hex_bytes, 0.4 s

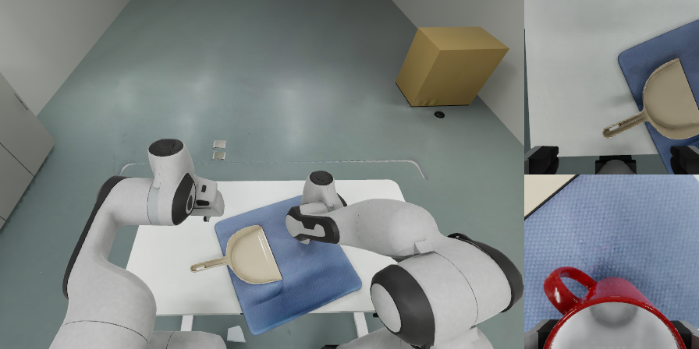R 175 900 500, 0 100 0, 33 0 94, 68. L -204 676 399, -3 100 0, 100 3 -2, 78. Camera 989, 0 77 64, 100 0 0

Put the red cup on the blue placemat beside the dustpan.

80E7BB798800800800492800800800800800800000
